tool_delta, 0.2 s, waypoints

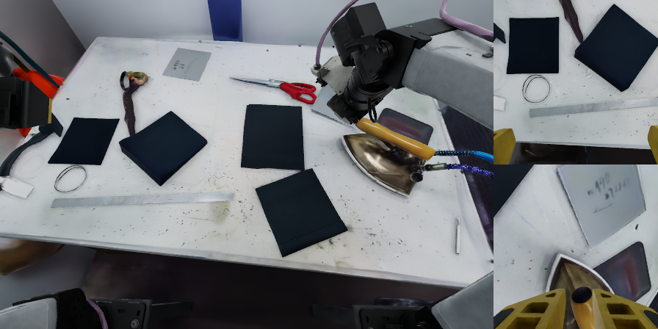R 224 409 366, 23 87 44, 73 -45 51, 19. L -352 262 234, 2 89 45, 100 0 -4, 94. Camera 555, -2 88 48, 100 2 0

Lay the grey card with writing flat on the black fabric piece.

R525497530490501484499
